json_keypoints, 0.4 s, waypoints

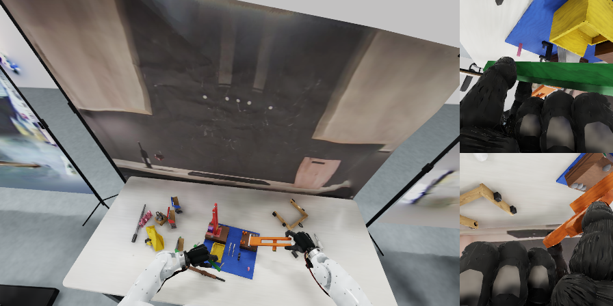R 416 -323 175, 12 75 -64, -99 15 -1, 42, tips -12 -114 187, -14 -172 185, -4 -125 121, 9 -127 110, 20 -126 101. L 309 47 122, -39 -72 -58, 79 -58 19, 13, tips 7 128 182, 1 160 181, 1 125 124, 13 124 111, 23 124 101. Camera -57 -39 1274, 71 3 -71, 5 -100 1
{"right": {"points": [401.4, -414.0, 252.6, 446.7, -328.1, 175.6, 385.2, -318.7, 174.9], "thumb": [-12.0, -113.5, 186.7], "index": [-13.7, -171.8, 185.5], "middle": [-3.8, -124.9, 120.6], "ring": [8.8, -127.4, 110.5], "little": [19.9, -125.6, 100.5]}, "left": {"points": [355.6, 133.4, 191.1, 322.0, 37.8, 124.7, 296.0, 57.1, 118.3], "thumb": [7.3, 127.5, 182.2], "index": [0.6, 160.1, 180.8], "middle": [1.1, 124.5, 124.0], "ring": [12.8, 124.4, 111.1], "little": [23.3, 123.7, 101.1]}}

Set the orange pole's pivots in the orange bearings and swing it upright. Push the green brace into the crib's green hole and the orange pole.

{"right": {"points": [428.4, -371.5, 259.4, 454.6, -290.5, 174.3, 434.9, -286.7, 174.2], "index": [-13.8, -172.0, 185.5], "little": [19.8, -125.6, 100.5]}, "left": {"points": [380.4, 64.3, 215.3, 331.6, -21.1, 145.8, 318.5, -6.9, 140.4], "thumb": [7.2, 127.4, 182.3], "index": [0.5, 160.3, 180.9]}}
